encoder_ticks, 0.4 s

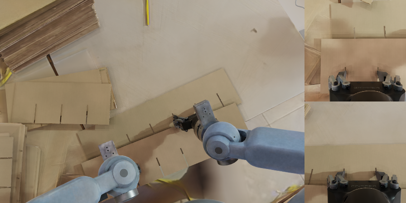R joints -53 39 -20 112 81 -20 56, 409 -224 10, 56 -3 -83, -6 -100 0, 74. L joints -5 -58 77 -110 -136 4 -70, 321 50 23, 14 -2 -99, -10 -99 0, 74. Camera 122 49 1292, 27 -14 -95, -47 -88 0
1445,2496,1819,3323,2968,1825,2682,74,1990,1391,2923,793,505,2097,1257,74

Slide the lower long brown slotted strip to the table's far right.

1443,2397,1845,3300,2978,1825,2558,63,1968,1385,2947,792,492,2083,1271,65
